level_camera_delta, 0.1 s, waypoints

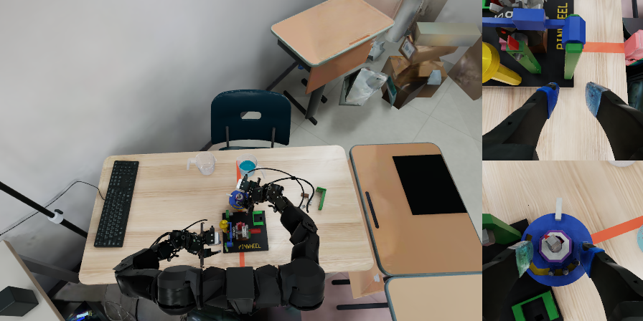R -23 1143 478, -67 71 22, 31 0 95, 47. L -104 1162 275, 70 71 4, 6 -1 -100, 28. Camera 1242, -1 87 50, 100 2 0

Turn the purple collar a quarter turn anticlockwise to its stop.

R500499500500500500501 L504503499501501501501
